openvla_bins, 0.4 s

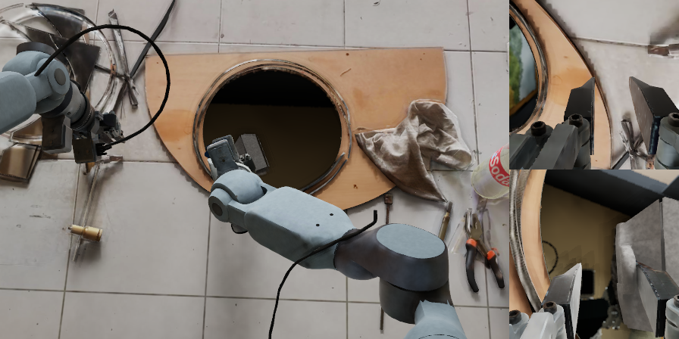R -50 -19 1358, -6 -23 97, 93 -37 -3, 38. L -277 -58 1207, 22 26 94, -97 11 20, 24. Camera 1331, 0 -28 -96

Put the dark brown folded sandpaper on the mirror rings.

130 122 109 128 128 128 100 128 128 128 128 128 128 63
